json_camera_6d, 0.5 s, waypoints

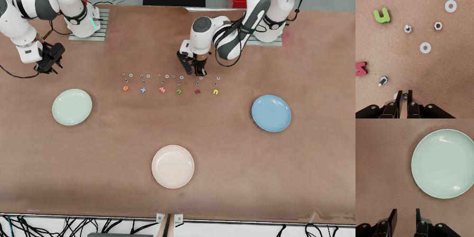R -553 -228 973, 0 32 95, -49 83 -28, 32. L 104 -241 1123, 2 32 95, -44 -85 29, 12. Camera 1033, 1 -31 -95
{"right": {"position": [-0.553, -0.228, 0.973], "rotation": [0.873, 0.465, -0.151, -0.488, 0.827, -0.278], "gripper": 0.032}, "left": {"position": [0.104, -0.241, 1.123], "rotation": [-0.899, 0.420, -0.124, -0.438, -0.851, 0.291], "gripper": 0.012}}

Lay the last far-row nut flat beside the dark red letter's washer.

{"right": {"position": [-0.553, -0.228, 0.973], "rotation": [0.873, 0.465, -0.151, -0.489, 0.827, -0.278], "gripper": 0.032}, "left": {"position": [0.090, -0.229, 1.145], "rotation": [-0.900, 0.412, -0.143, -0.436, -0.855, 0.280], "gripper": 0.000}}
